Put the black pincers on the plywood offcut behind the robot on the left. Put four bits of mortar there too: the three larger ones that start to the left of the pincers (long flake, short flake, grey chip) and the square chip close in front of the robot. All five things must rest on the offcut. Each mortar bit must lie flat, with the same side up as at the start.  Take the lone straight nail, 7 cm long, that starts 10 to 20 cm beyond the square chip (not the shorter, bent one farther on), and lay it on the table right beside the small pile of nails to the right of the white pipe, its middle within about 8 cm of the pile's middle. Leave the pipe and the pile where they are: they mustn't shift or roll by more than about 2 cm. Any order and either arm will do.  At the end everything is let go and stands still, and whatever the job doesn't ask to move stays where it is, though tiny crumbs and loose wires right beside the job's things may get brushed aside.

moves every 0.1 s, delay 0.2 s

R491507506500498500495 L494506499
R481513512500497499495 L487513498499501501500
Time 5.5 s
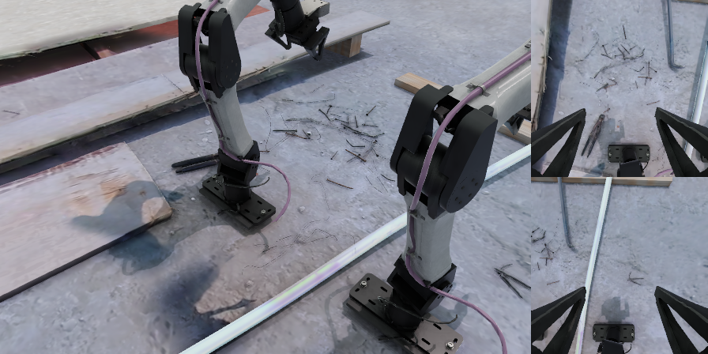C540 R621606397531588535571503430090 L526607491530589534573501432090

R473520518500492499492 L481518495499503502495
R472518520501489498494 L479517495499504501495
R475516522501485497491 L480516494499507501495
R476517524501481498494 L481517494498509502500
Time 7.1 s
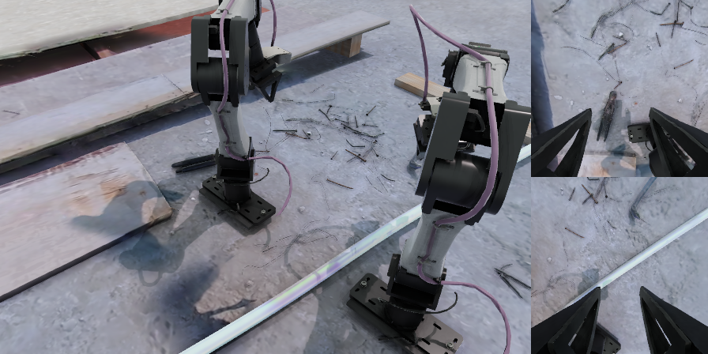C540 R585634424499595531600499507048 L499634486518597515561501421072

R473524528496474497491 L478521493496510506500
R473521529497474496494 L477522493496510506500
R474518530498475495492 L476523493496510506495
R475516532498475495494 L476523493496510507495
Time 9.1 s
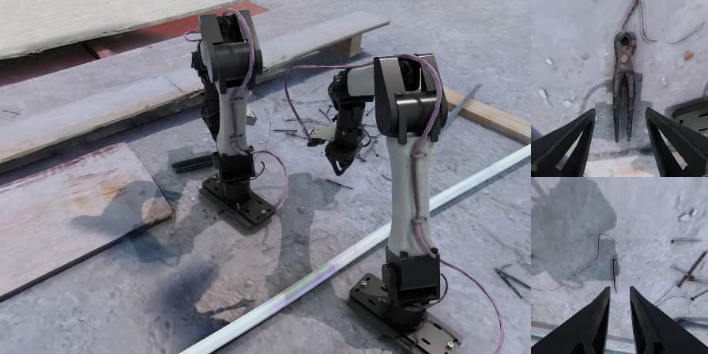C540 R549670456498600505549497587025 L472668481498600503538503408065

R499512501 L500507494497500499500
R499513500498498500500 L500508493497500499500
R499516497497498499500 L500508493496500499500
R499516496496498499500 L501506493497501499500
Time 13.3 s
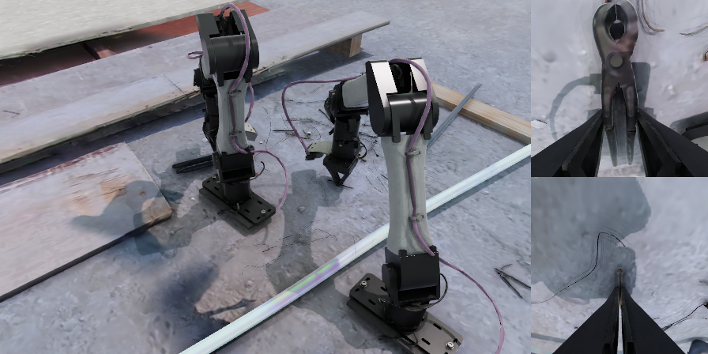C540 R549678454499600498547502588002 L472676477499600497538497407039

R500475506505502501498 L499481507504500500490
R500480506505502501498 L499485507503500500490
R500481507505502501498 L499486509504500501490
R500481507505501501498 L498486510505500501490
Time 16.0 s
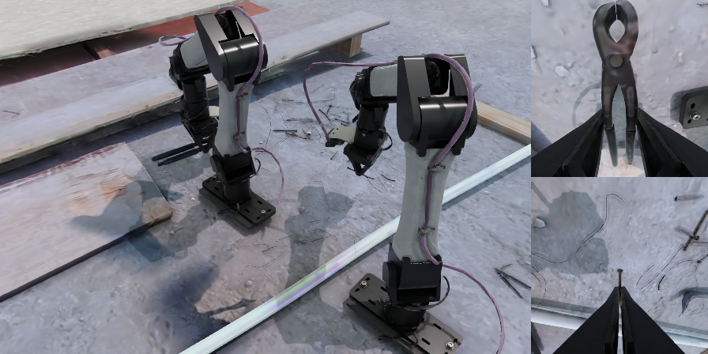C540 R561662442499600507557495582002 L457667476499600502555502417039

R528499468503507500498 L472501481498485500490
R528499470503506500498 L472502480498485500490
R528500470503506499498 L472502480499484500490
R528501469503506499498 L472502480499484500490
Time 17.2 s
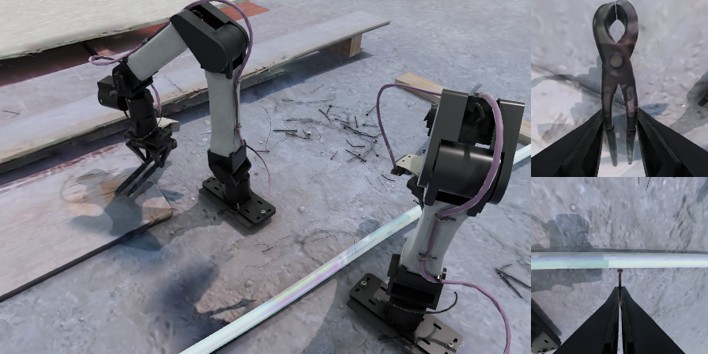C540 R589660411505599512580489559002 L431667459500600500592500461039

R525504465499503498498 L471502479499480500490
R525504465498503498498 L471502479499480500490
R524504465498503498498 L472502479499480500490
R523504465497503499498 L474502479499480500490
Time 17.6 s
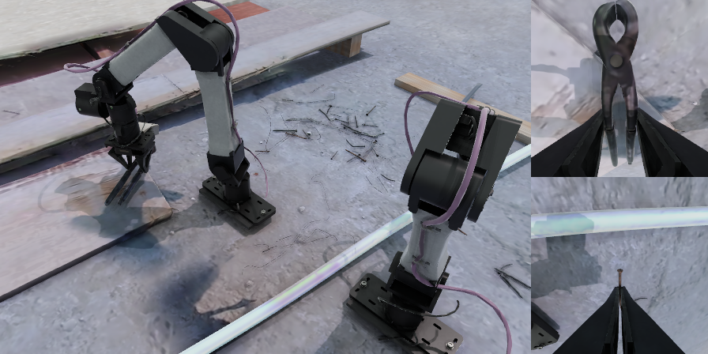C540 R601660399510599512586486549002 L420667453499600500599501484039

R522504464497503499498 L475502479499480499490
R522506465497503500498 L475502478499480499490
R521507465496502500498 L475503478499479498490
R520515468496502501498 L477504478499481498490
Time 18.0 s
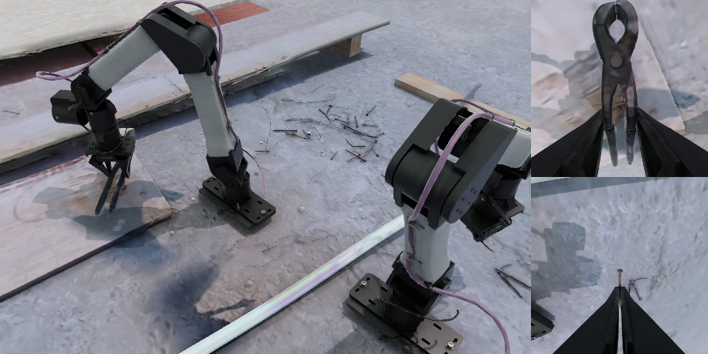C540 R609660389513599509590485541002 L412667448498600500600502502039

R520523472496501503498 L478506479499483498490
R513520483497499502498 L488505485499489498490
R507525489498497504498 L491508487499493498490
R502526492498496504498 L493510489499496498490
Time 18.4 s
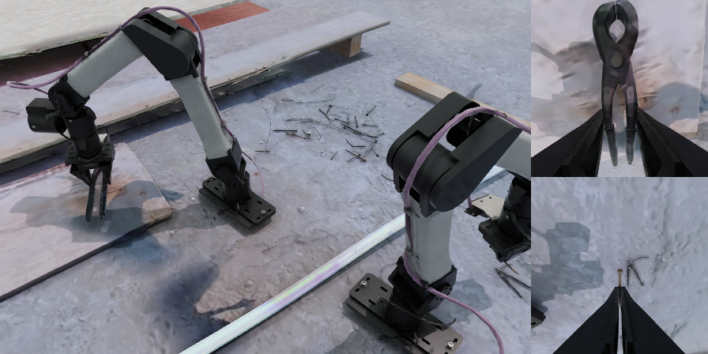C540 R616663378512599505593487533002 L402668442497600500598503521039

R500529492498497506498 L491511488499497498490
R498523494498498505498 L493509490
R497518497499498504498 L495509493
R494516498499498505498 L496509495
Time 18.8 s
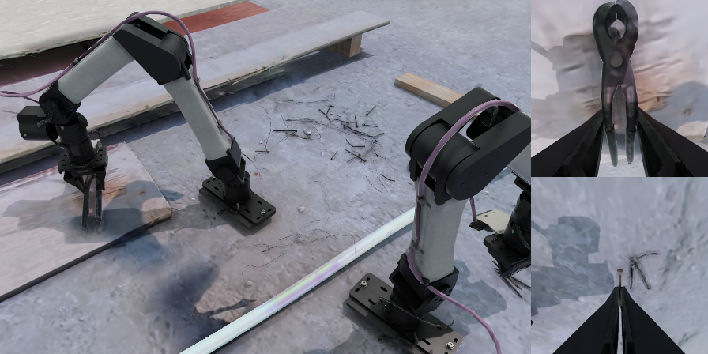C540 R618670375506600501594493534002 L399671439499600499597501526039

R492517496498498506498 L497510496
R490517496498498507498 L497510496
R490515496498498506498 L498510496
R489514496498498506498 L499511496
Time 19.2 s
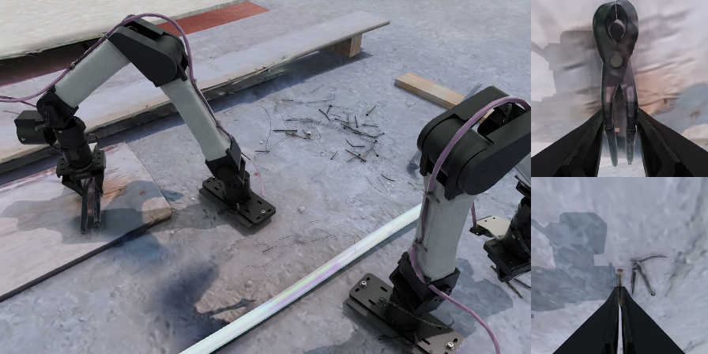C540 R618673376504600501594496534002 L398672439499600499596501526039

R489514495498498506498 L501512496
R488514495498498507498 L502513495
R489512496499498506522 L504512495499500498538
R491509496499498505522 L505511496499500498537
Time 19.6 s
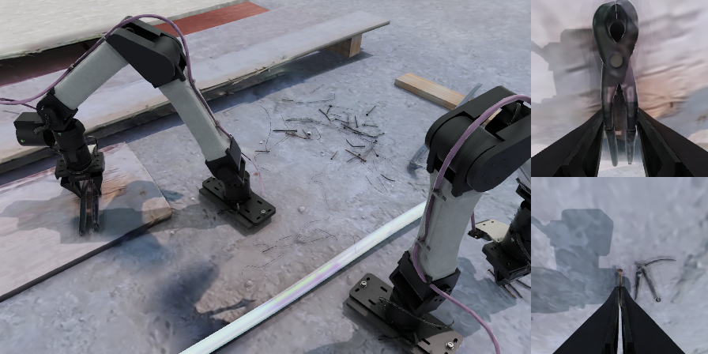C540 R618676375501600499594499535002 L397673439498600499596502526039

R492507497500498503516 L507510496499501497532
R492506497500498503500 L507510496
R492506497500498503500 L507510496499501497500
R492506497500498503500 L507510496499501497500
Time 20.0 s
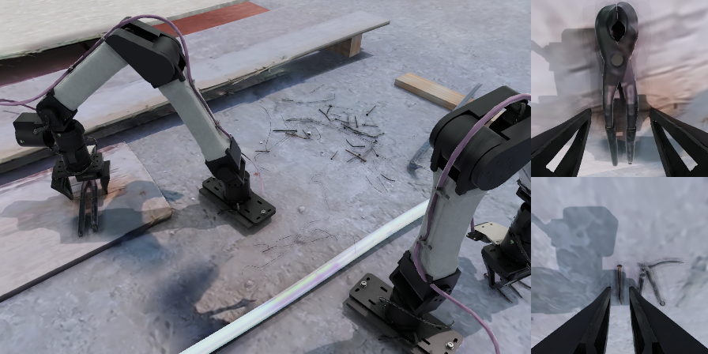C540 R617677375499600499594501535023 L396674438497600499596503527075

R493505498500499503500 L507510497499501497500
R495504499 L507509497499501497500
R497502500 L506508498
R498501501 L506508498
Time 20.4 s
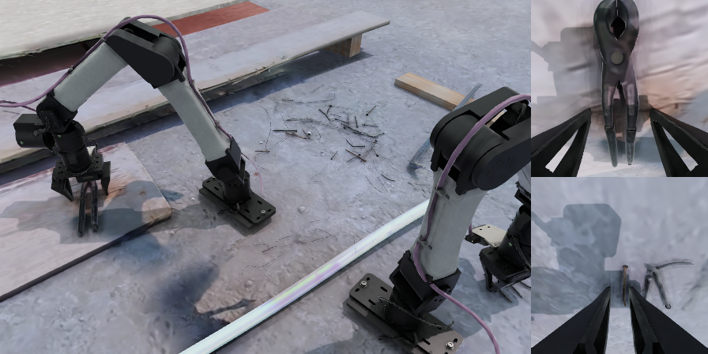C540 R616678374497600498593503536023 L396674438497600499596503527075

L506508498
L506508498
L506508498
L506508498
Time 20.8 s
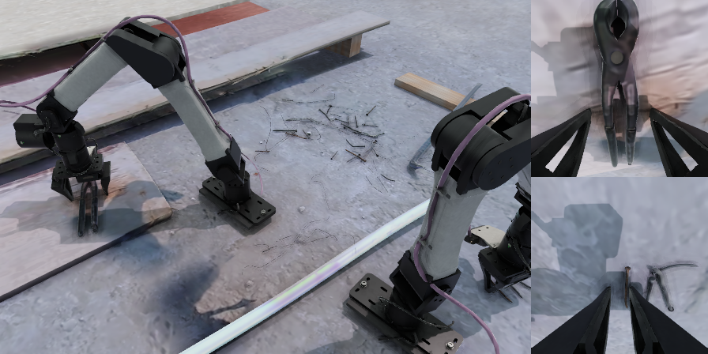C540 R615678374496600499593504536023 L396674438497600499596503527075

L506508498
L506508498
L506508498
L506508498
L506508498
L506508498
R504492501501500496500 L504502498499501499500
R509484503502500492500 L502496498499501501500
R511471504504500488500 L501486499499501504500
R513460505505500485500 L500476499499501506500
R504457510505500488500 L506474507500501506500
R496457515504500492500 L512474516500501506500
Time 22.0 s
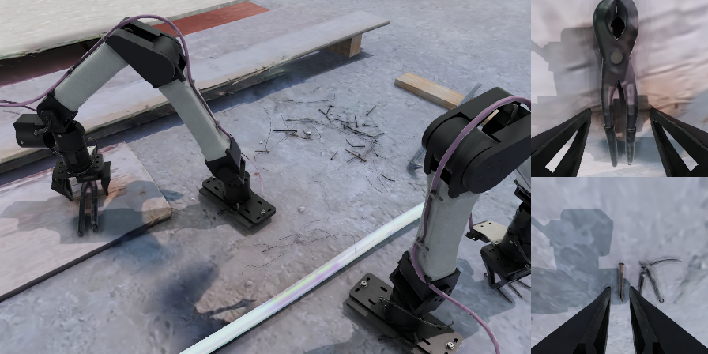C540 R618672375506600502593494536023 L397674438497600499596504527075

R486469524504500496500 L520481524500503504500
R479479529503501499500 L523487529500503503500
R474489532503501501500 L521490529500504503496
R474492532504502501500 L519491526501503504500
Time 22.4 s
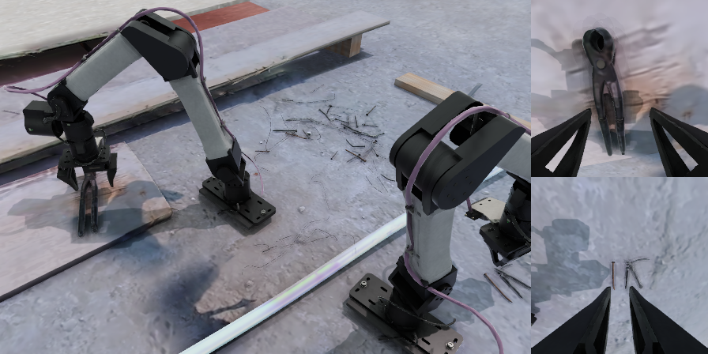C540 R614663382512599507591486540023 L402669443493600500597506522075

R475493531504503500500 L517491526501503505493
R475493531505503500500 L517491527501503505500
R472494530504503501500 L517490528501504505494
R471495529504503501500 L517491528502504505500
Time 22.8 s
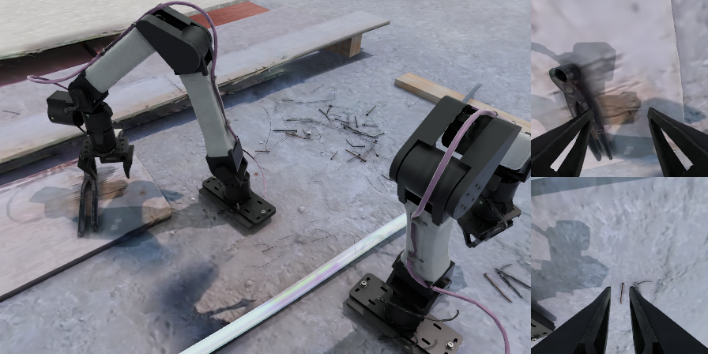C540 R604662393509599509589488544023 L410669452493600500599507516068

R470495528504503502500 L517491527502504505495
R470495527504503502500 L518492527502503504500
R469495526504503502500 L518492528502503504495
R468495526503503502500 L518492528502503504500
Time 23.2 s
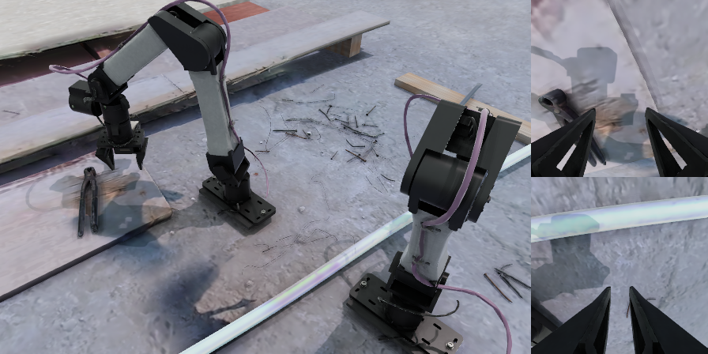C540 R593662402506599511588490547023 L417668460492600502599508508062

R467495526503503502505 L519492527502503504494
R467494527503503502505 L518492527503503504500
R467493527504503502500 L519493527503503503494
R467493526504503502500 L519493527503503503500
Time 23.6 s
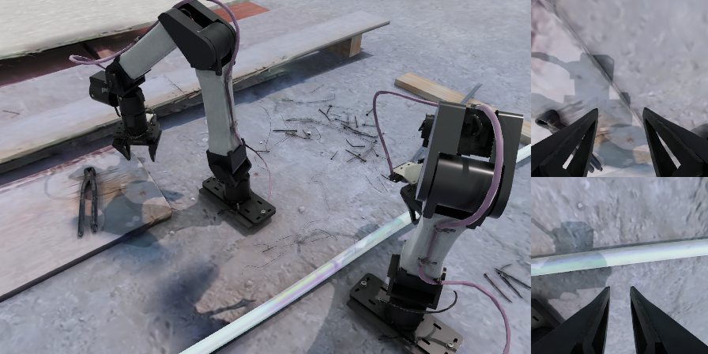C540 R581663408502599510586493550028 L424668469492600503600508500056

R466493525503503502500 L519493527503503503495
R464493526503503502500 L520493527503503503500
R463493526503503502500 L520493528503502503495
R463493524503503502500 L520493528503502502500
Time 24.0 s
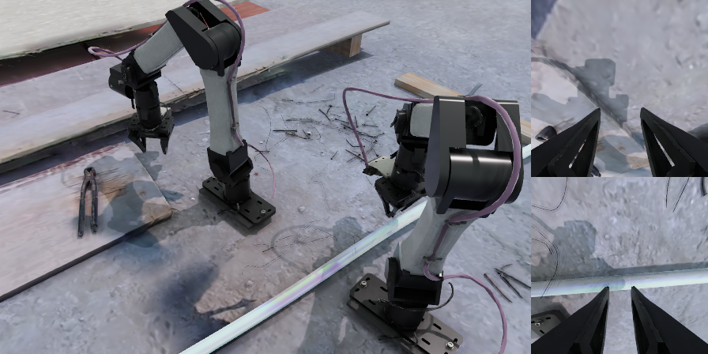C540 R570663413499600510585495553028 L430668476492600504599508494050

R462493523503503502500 L520494527503502502494
R461493522503502502500 L520494526503502502500
R460493522503502502500 L520493527503502502495
R460494522502502502500 L520494527503503502500
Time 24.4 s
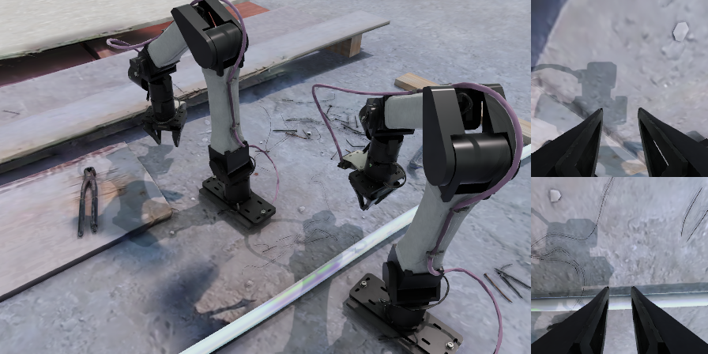C540 R555663419497600508583498556028 L439668485492600506599508486043

R460494522502502502505 L520494528503503501495
R460494522502501502505 L519494529503502501500
R459496520502501502500 L518496530503502501495
R459498520501501501500 L518498532503502501500
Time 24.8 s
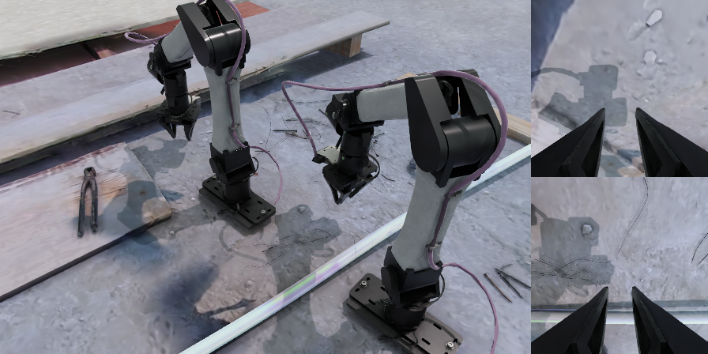C540 R542663424496600507582499558032 L447668492494600507597508479037

R460505519501501501500 L517502531502502501500
R465509518501501501500 L515504529502500500500
R476507514 L509502523
R482509514502502501500 L505503518502498501500
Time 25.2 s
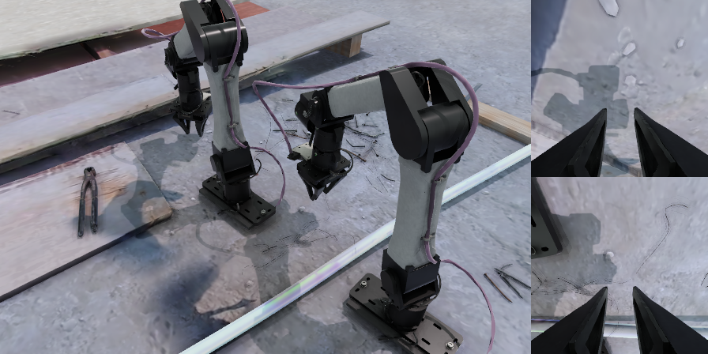C540 R530666428496600504580501560032 L454671499496600505596506473035

R486509514502502501500 L503504516502498501500
R486511514 L503506515
R487511512 L503505514502498501500
R489506512503501501500 L501502513502498501500
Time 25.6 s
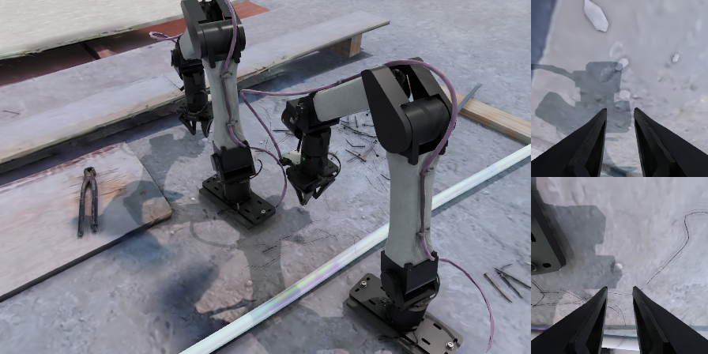C540 R526670429497600501580502559032 L456674501496600504596505473035

R491504511503501501500 L500501510
R494504509 L500501508501498501500
R494504508502501500500 L500500508
R495505507 L500501507501499501500
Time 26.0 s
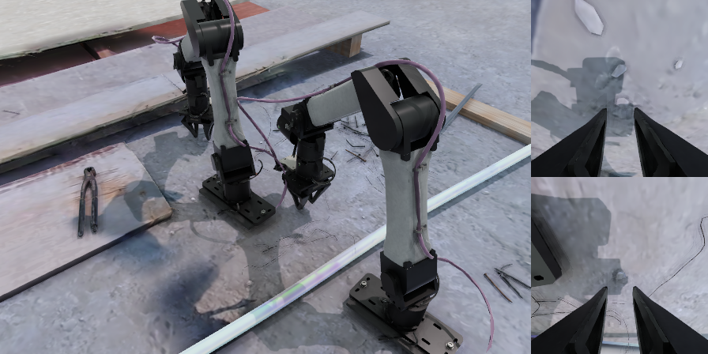C540 R525674429497600500581502559032 L457676502497600503596504474035

R495507506501500500500 L500502507501499501500
R496505507 L500501506
R496502507 L500499506
R496499507 L500498506
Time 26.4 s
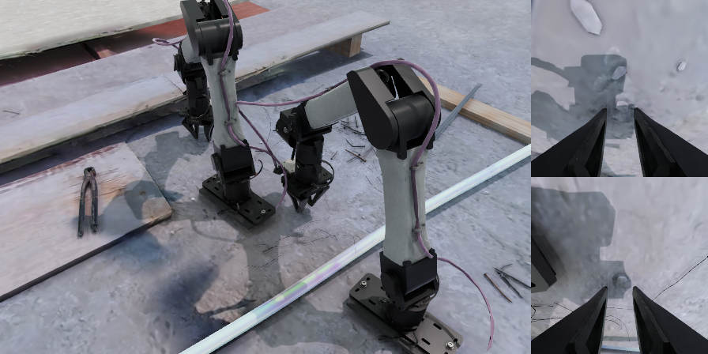C540 R525676429498600499581502559032 L457678502497600502596503474035

R496499506 L500498505
R496499506 L500498505
R497499506 L500498504
R498499504 L499498503
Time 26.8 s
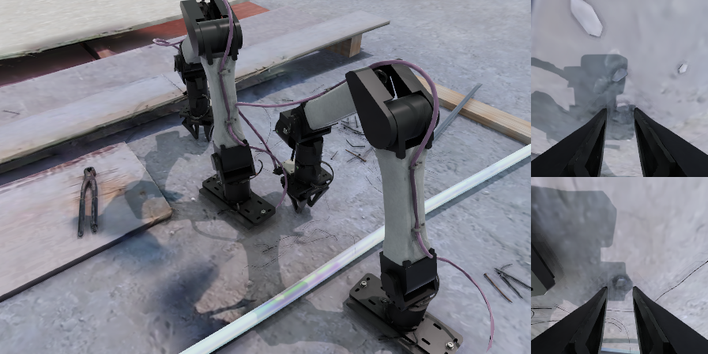C540 R524677430497600500581502559032 L458678503497600503597503474035

R498499503 L499498503
R499498503 L499498502
R499498502 L499498502
R500499502 L499498502
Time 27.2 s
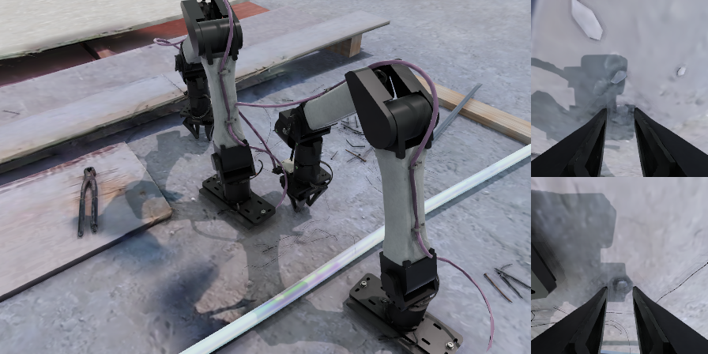C540 R524677431497600500580502559032 L458678503497600503597504475035

L499498502
L499498501
hold
hold
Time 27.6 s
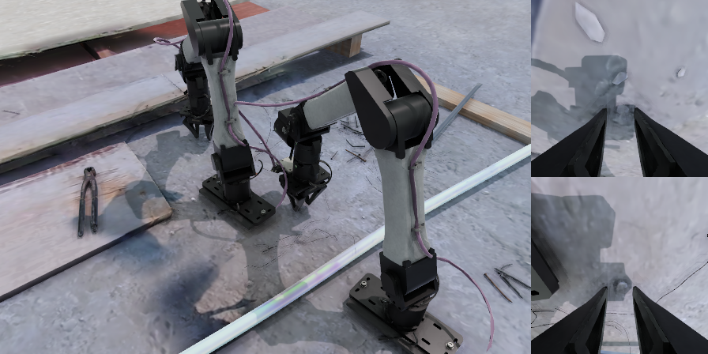C540 R523676431497600501581502559032 L458677504497600503597504475035

hold
R502503498499502499500 L501502497498505499500
R503506497498504499500 L501505494497510499500
R503508497497504498500 L502508493496510499500
R504509496497503498500 L503511492495507498500
R503509496497502498500 L503513491495505498500
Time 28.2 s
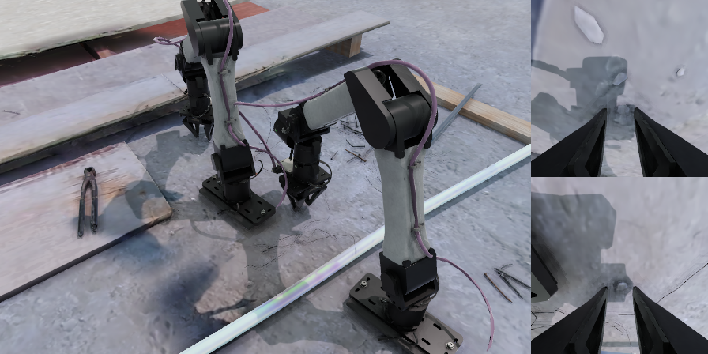C540 R523677431497600500582502557032 L457678504497600504595504470035

R503508497497501498500 L503513491495503497500
R504509496497501498500 L503512491495503497500
R504511495497500498500 L504513490494502497500
R505513494497500498495 L504515489494502497495
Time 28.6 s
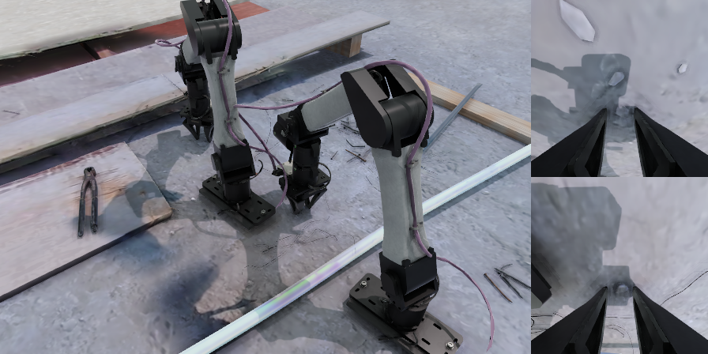C540 R523678430498600498583503556032 L458679503497600502595503468035

R505514494496500498495 L504516489494502497495
R505515493496500498493 L504516488494502497493
R505515493496500498493 L505517488494502497493
R505515492496500498493 L505516488494502498493
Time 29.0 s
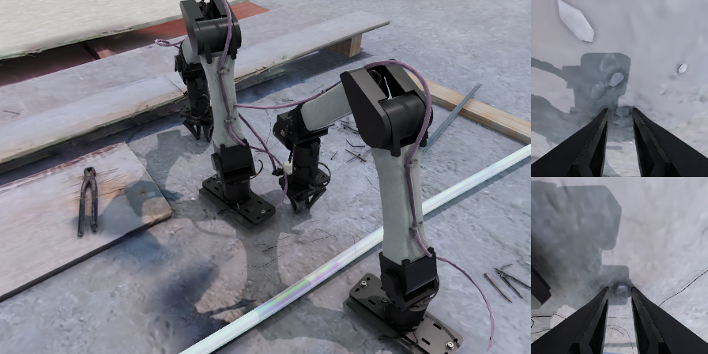C540 R524679431499600498583502556027 L458679504498600501595502468029

R505514492496500498493 L505516488494502498493
R505512493497500498493 L504514488495501498493
R505510493497500498493 L504513489496501498493
R505508494498500498493 L504511490497501498493
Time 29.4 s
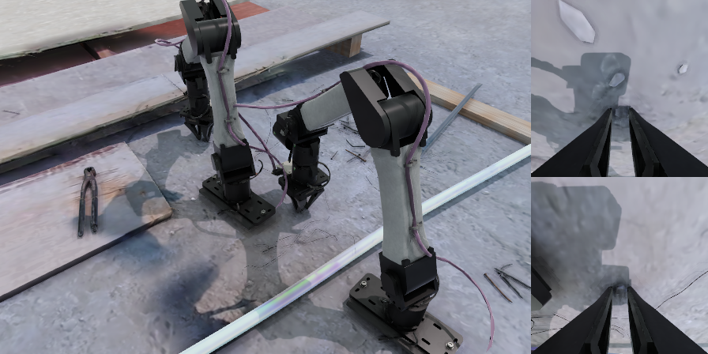C540 R523679431498600498583502556018 L458679504498600501595502468020

R504507494498500499494 L504509490497501498493
R504504495499500500495 L504506491498502499494
R503501496500500500495 L504504492499502499495
R502492499502500501506 L502495495502502501495
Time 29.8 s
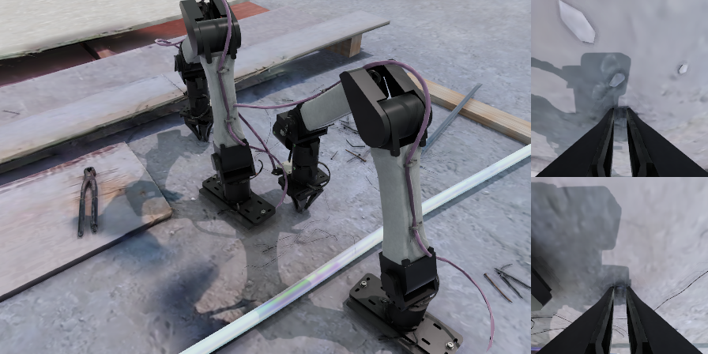C540 R523679431498600498583502556015 L457679504498600501595502468015

R501483501505500502500 L500486499505501502506
R500477502506500503500 L499479501506501502500
R499471503507500504500 L499474503507501503500
R500477501505500503500 L499479502505501502500
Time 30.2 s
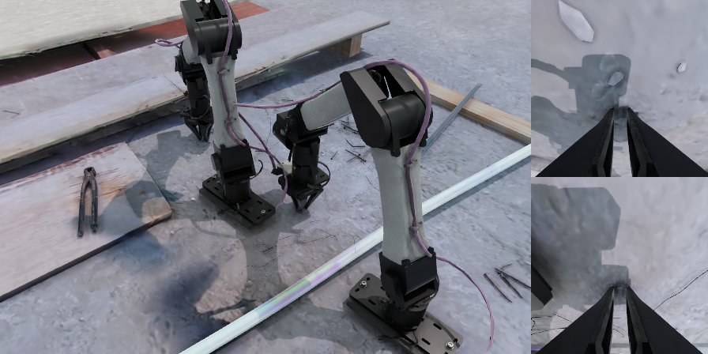C540 R523678431498600499583502556015 L458678504497600503594504467015

R502486499 L500486500
R503492498 L500491498
R503493497 L500492499
R502493497 L500492499
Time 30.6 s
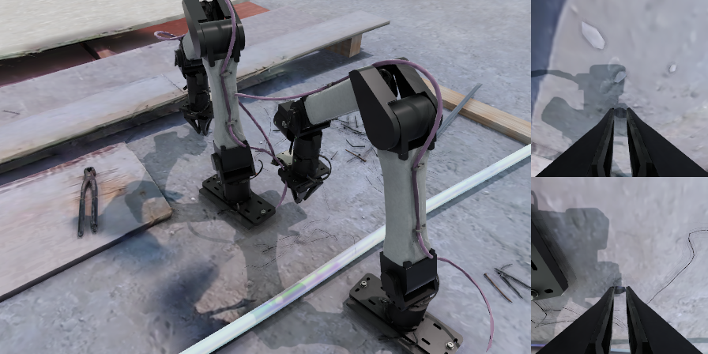C540 R522673433495600504583502556015 L457674504495600507594507467015

R502493498 L500492500
R502494498 L500493500
R502496498 L499495501
R502499497 L499497501
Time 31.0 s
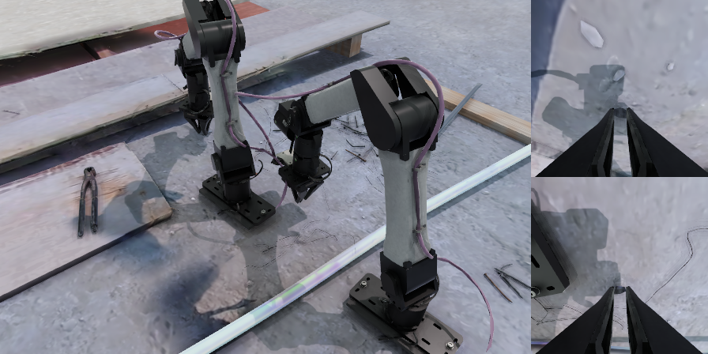C540 R522671433495600505583501556015 L457673504495600507594507467015

R501501498 L500499500
hold
hold
hold
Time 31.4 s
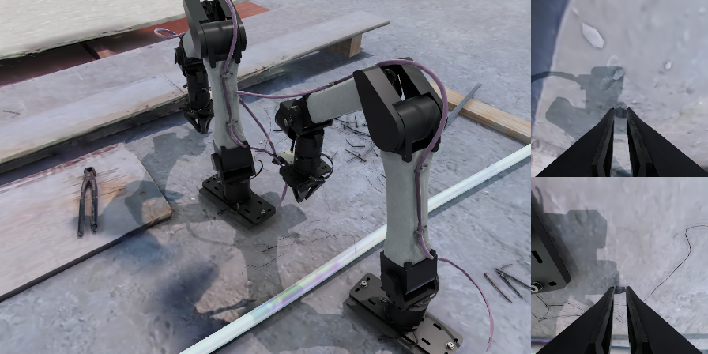C540 R523671432495600505583502556015 L457672504495600507594507466015

R497493490 L495497498
R494486480502500501500 L490495495
R491482469503500503500 L485494491501500501500
R488482464504500504500 L484493489
R485490462504501505500 L484494487
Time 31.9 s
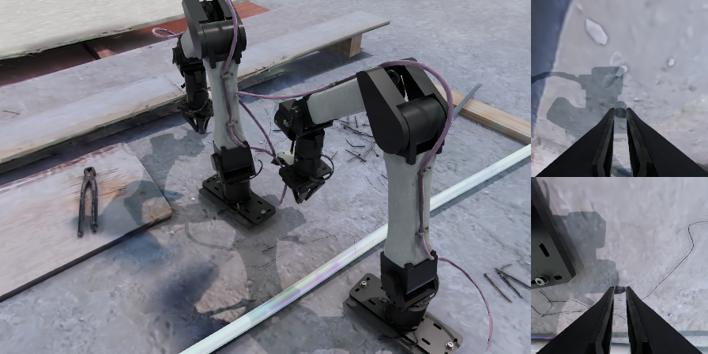C540 R522669428494600506582502557015 L455671503495600508594508467015

R483497463504502505500 L485495486499502501500
R478501465505503506500 L485497484
R473500470506503507500 L486498484
R468499474507504507500 L485499484
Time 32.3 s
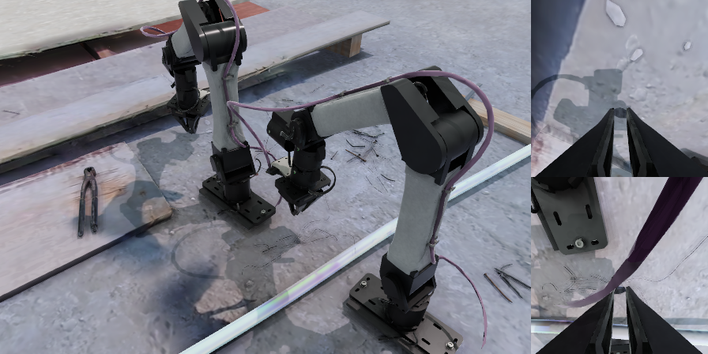C540 R518665412490599509580503560015 L449669499493599509594510468015

R466499477507504507500 L485500484499502501500
R465499480506505507500 L485501484
R464499481506505507500 L485502484
R460499487506506507500 L485503483498502500500
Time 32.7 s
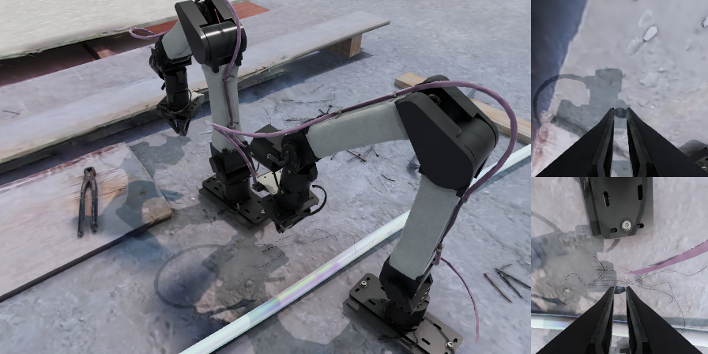C540 R509665401485598512578504562015 L443668495492599509594511468015

R457499490506505507500 L486504483497502499500
R454500499506506506500 L487504483497502499500
R449500507507505505500 L486504483497502499500
R446498515508505506500 L485504484498502499500
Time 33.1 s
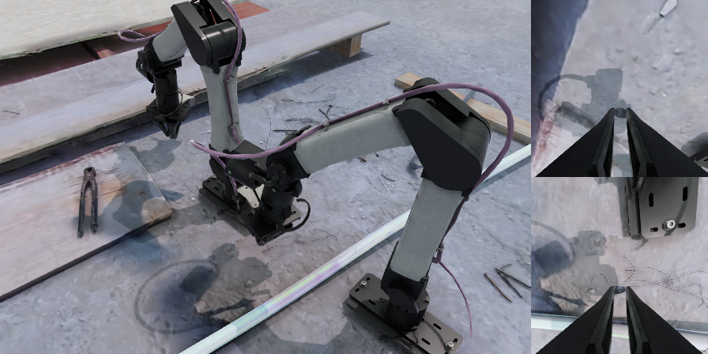C540 R499665394481597516578505562015 L437667490491599508594512468015

R447498519508504506500 L484504485498502499500
R449498522508504506500 L484504486498502499500
R450499524508503505500 L484505486498502499500
R451500525509502505500 L485506486497502498500
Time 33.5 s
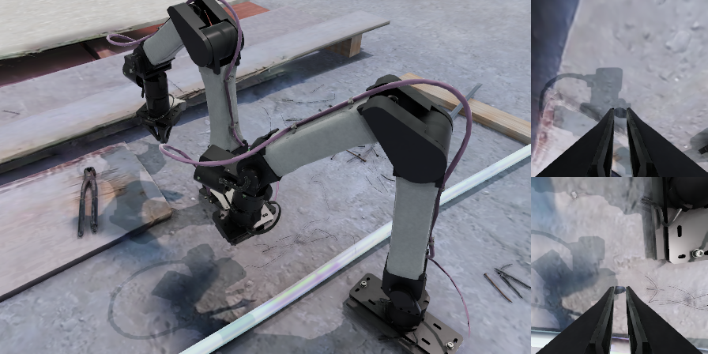C540 R484665396478595521579505561015 L432667485490599507594512469015

R452501526509501505500 L485507485497502498500
R453501527509501505500 L485507485497502498500
R453501528508501505500 L485507484497502498500
R453501529509500505500 L485507485497502497500
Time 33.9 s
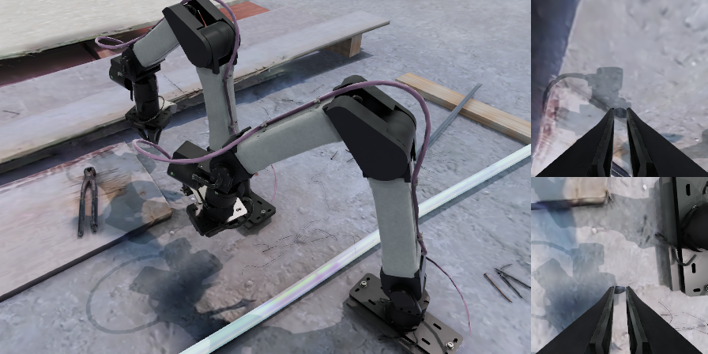C540 R469665403474593527579504561015 L425666480489599507594513469015

R454501530509500505500 L485507485497502497500
R455502531509500504500 L485508485497502497500
R455502532509499504500 L486508484497502497500
R455503531509499504500 L486509484497502496500
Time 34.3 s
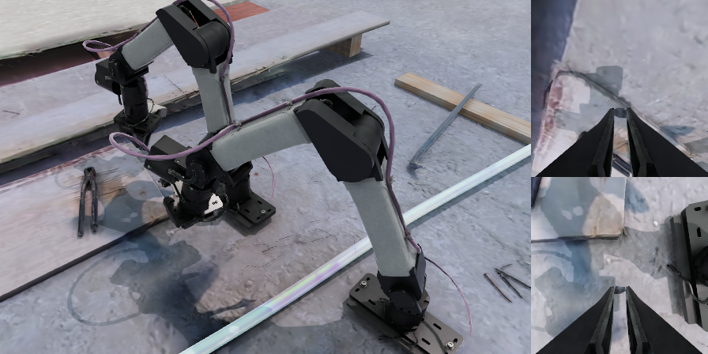C540 R458665409471590532579505561015 L420666476489599505594512468015

R457504531509499504500 L486510484497502496500
R458505532508500503500 L487511485497502495500
R460506532508500503500 L489513485497502495500
R473507525506500501500 L494512489498502495500
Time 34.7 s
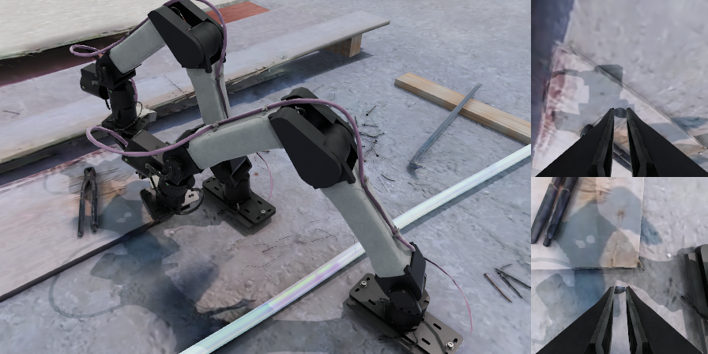C540 R442665417465586537578505562015 L413667470489599504594511468015

R479511521505500499500 L497513492498502495500
R482513520503500497500 L499513494498502495500
R479514520503501498500 L499513495498501495500
R486515517502501497500 L501512495498501495500
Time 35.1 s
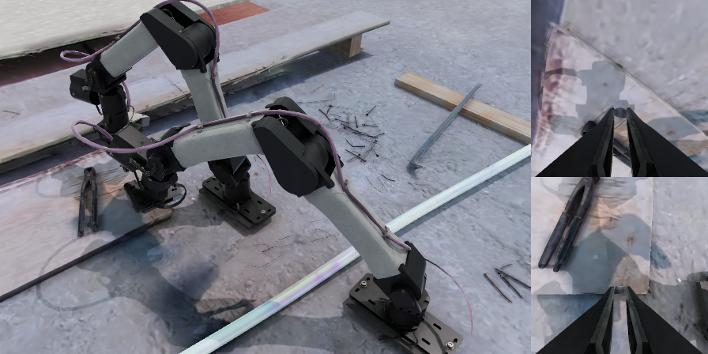C540 R433664423463584540577504563015 L410668467491600503594509467015

R494520513501501496500 L502513496498501495500
R497521510501501496500 L503513497498500495500
R497522510501501496500 L504513497498500495500
R496521509501500497500 L504512497498500495500
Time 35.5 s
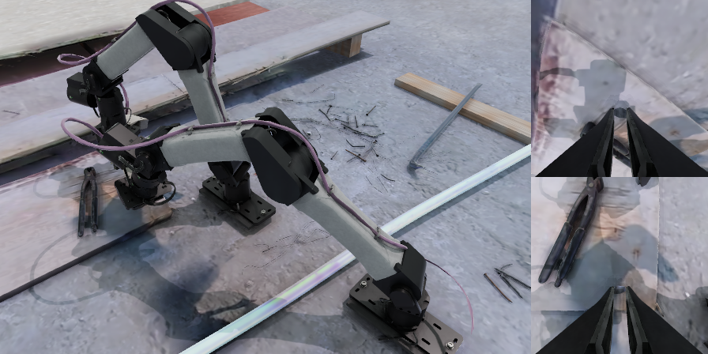C540 R429666425464584540578504563015 L409669466492600502594508466015

R497520509502500497500 L504513497498500495500
R499519508502501497500 L505515497498500494500
R499517508 L506516497498500494500
R499517508502501498500 L506516497498500494500
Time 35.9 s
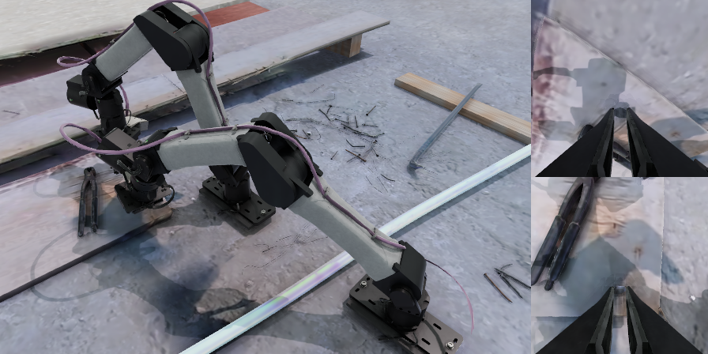C540 R429670426466585540578502563015 L410671466494600501594506466015

R499515508502501498525 L505514497498499495525
R498514507502501499525 L505512497498499495525
R498513507502501499515 L505510498499499496514
R498512508 L504509498499499496500
